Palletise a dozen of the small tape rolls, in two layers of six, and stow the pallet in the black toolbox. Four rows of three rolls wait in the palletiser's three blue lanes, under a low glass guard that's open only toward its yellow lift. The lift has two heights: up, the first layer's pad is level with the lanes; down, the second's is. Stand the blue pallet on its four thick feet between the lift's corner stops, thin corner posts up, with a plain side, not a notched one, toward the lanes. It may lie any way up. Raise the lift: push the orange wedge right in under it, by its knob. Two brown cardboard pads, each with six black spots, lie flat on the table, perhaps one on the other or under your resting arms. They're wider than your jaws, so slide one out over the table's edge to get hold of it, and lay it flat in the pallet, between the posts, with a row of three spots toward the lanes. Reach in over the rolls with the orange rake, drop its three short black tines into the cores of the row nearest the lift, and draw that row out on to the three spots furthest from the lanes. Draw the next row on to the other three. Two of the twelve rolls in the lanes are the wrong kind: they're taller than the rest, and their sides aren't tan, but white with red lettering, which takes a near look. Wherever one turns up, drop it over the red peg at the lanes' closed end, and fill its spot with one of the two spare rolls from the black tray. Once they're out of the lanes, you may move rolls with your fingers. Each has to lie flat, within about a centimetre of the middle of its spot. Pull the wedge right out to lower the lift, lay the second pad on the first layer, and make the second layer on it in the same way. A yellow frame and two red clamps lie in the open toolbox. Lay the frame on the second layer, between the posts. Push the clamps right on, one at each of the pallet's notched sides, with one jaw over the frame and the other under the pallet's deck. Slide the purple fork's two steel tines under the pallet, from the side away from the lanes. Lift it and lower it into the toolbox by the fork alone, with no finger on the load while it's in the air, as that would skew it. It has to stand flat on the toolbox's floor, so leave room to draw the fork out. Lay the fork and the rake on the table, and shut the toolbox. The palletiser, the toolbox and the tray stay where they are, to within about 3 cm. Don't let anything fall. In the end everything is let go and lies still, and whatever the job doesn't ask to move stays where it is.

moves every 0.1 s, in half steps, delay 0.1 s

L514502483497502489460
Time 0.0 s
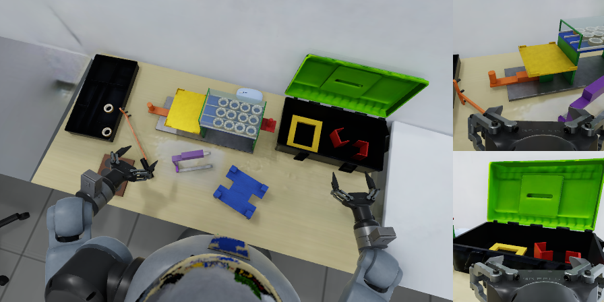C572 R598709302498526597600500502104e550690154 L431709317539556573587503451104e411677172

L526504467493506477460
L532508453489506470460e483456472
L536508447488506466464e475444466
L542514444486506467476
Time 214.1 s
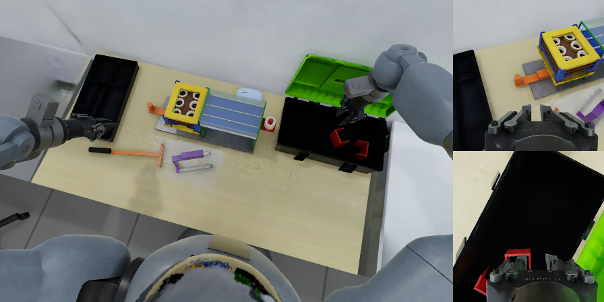C572 R596708344496600500479499598031e600591264 L413682332533582547582499443015e389552237

R524530497
R520524498499498498500
R518518499
R514516498
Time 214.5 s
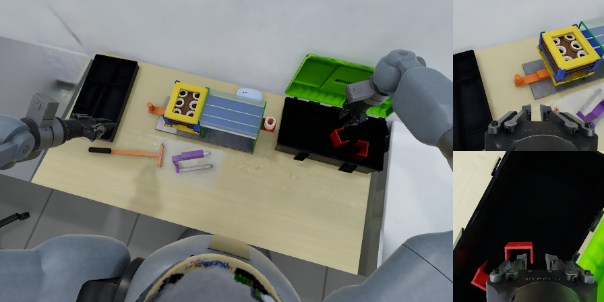C572 R600713344498600500478500597031e600594265 L413682332533582547582499443015e389552237

R512514498501500498500
R512514498
R510514497
R510514497498498499500
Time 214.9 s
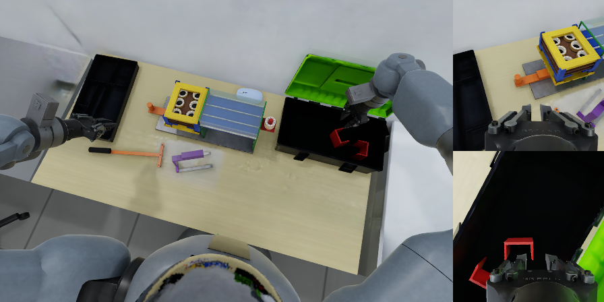C572 R603716344499600501477499597031e601596266 L413682332533582547582499443015e389552237

R508508498
R504504499
hold
hold
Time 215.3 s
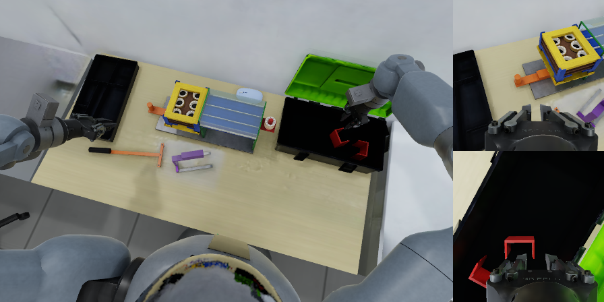C572 R604717344500600500477500597031e600597266 L413682332533582547582499443015e389552237

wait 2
R496514495500498500491
R491528492500494500491
R491538490500496500494
R494536493
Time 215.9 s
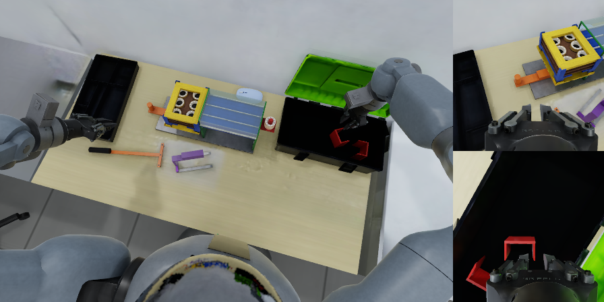C572 R604721344500600500475500597024e601598267 L413682332533582547582499443015e389552237

R497528497
R498522499
R502518501
R502516501
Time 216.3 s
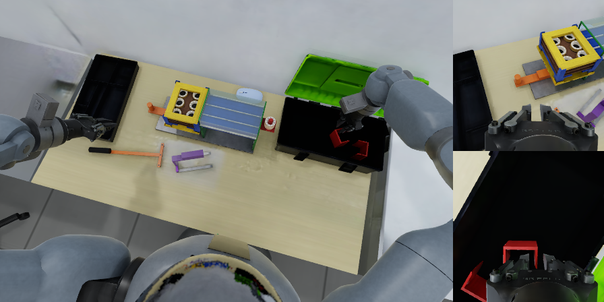C572 R603726343500600500474500597023e600601268 L413682332533582547582499443015e389552237

R500514500
R500514500
R500514500
R500510500
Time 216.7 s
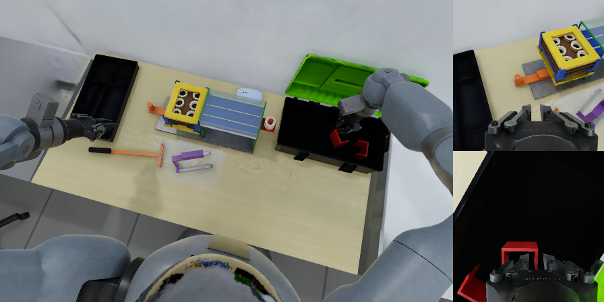C572 R603729343500600500474500597023e600602269 L413682332533582547582499443015e389552237

R501502502
hold
hold
hold
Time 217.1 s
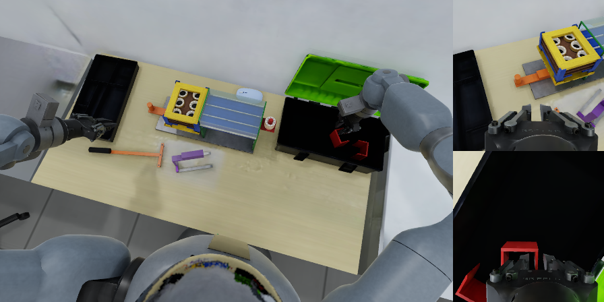C572 R603730343500600500474500597023e600603269 L413682332533582547582499443015e389552237

hold
R500500500500500500477
R500500500500500500477
R500500500500500500487
hold
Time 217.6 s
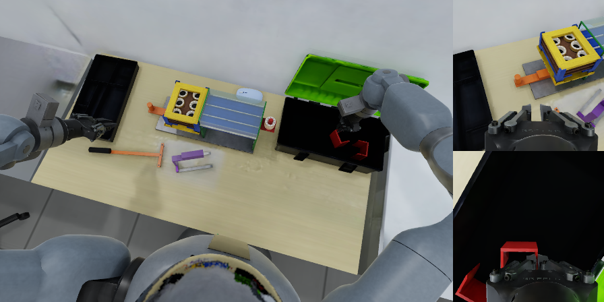C572 R603730343500600500474500597004e600602268 L413682332533582547582499443015e389552237

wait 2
R494462500501500502497
R485424500503498503497
R447412505516494510497
R410428500524488516497
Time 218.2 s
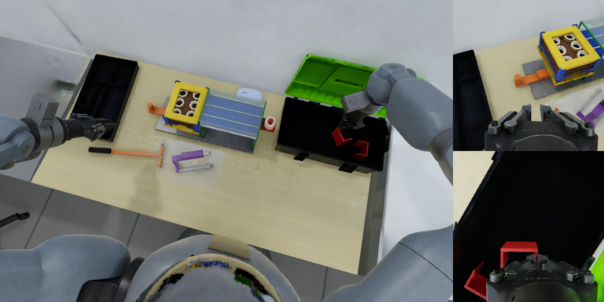C572 R599718344497600505473494596004e602596264 L413682332533582547582499443015e389552237

R406450486520488517497
R419460487517490514497
R431462491516490510497
R448472493509494508497
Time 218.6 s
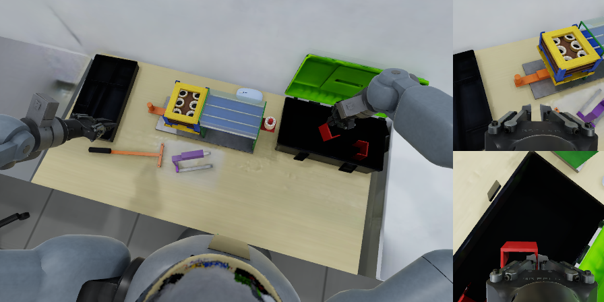C572 R585710343488598517468480593004e607589255 L413682332533582547582499443015e389552237

R433460493514492511497
R411444495521490515497
R391432491521488515497
R392432488519488513497
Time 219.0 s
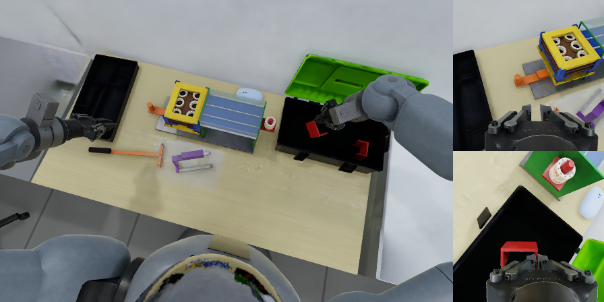C572 R570701342479594527465467588004e610585248 L413682332533582547582499443015e389552237

R395432490518488511497e514490464
R397430491520490511497e512494469
R394428494520490511497
R398428493520490511497
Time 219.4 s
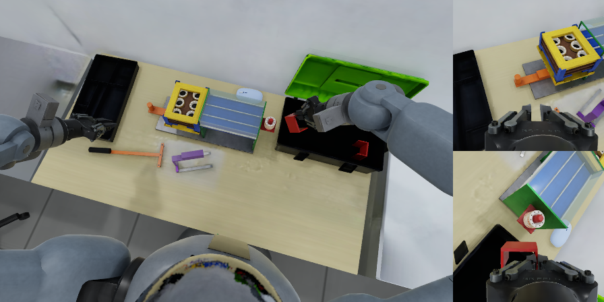C572 R549688341469587538463452579004e612582242 L413682332533582547582499443015e389552237

R398430499524492512497
R398432501529494512497
R413452501531492514497
R430468502534492515497
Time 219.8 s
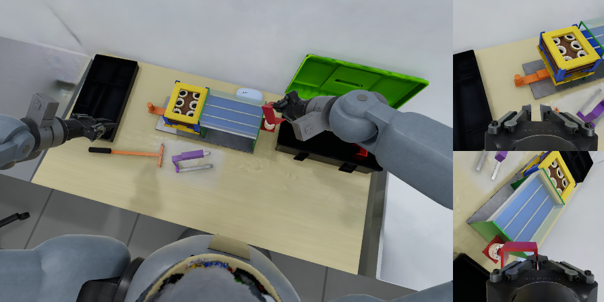C572 R529673343460575553464434566004e612581239 L413682332533582547582499443015e389552237

R452492500532494517497
R457502496531490520497
R467512495529492521497
R472512496529492521497
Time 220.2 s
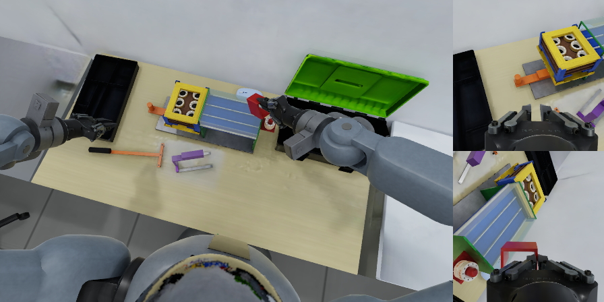C572 R519670345448553567471415544004e616589239 L413682332533582547582499443015e389552237

R474516495527492521497
R475516495528492523497
R478516496528490523497
R482516497526492524497
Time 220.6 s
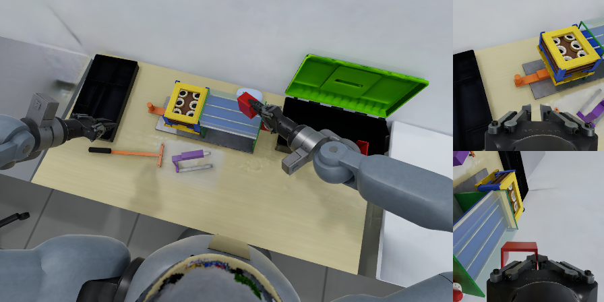C572 R513671344437527572483404521004e619601242 L413682332533582547582499443015e389552237

R483520499528492523497
R480526497528492523497
R490532503515496514497
R499532504
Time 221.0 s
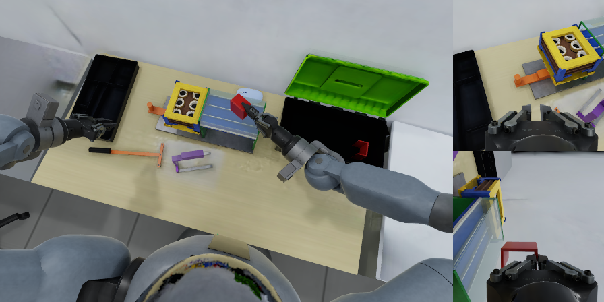C572 R509674344430502571499400502004e618614249 L413682332533582547582499443015e389552237

R501518504
R500514500
R501514502
R501514502
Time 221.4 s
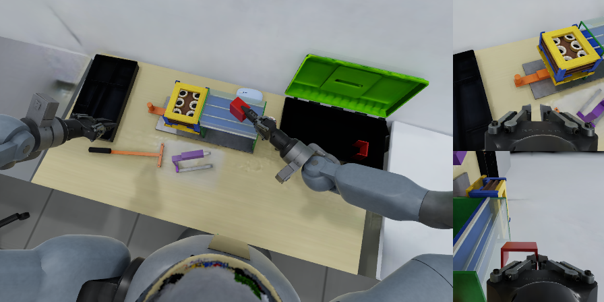C572 R509679344430501571500400501004e617618251 L413682332533582547582499443015e389552237

R500514500502500501497
R500512500
R500510500
R501502502
